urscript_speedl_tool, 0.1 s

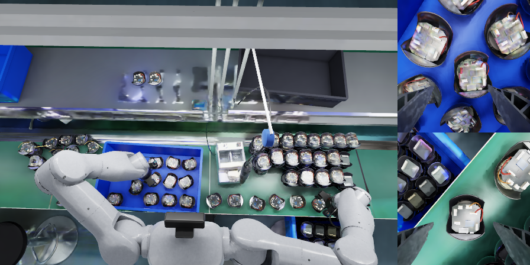R 593 1187 60, 0 100 1, -65 -1 76, 82. L -273 1188 200, 0 100 0, 58 0 -82, 78. Camera 1254, -1 94 35, 100 1 0

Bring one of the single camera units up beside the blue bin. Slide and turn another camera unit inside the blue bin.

speedl(in_tool([0.011, 0.000, -0.001, 0.00, 0.00, 0.00]), a=5) # right
rq_move(3) # right
speedl(in_tool([0.014, 0.015, -0.004, 0.00, 0.00, 0.00]), a=5) # left
rq_move(13) # left
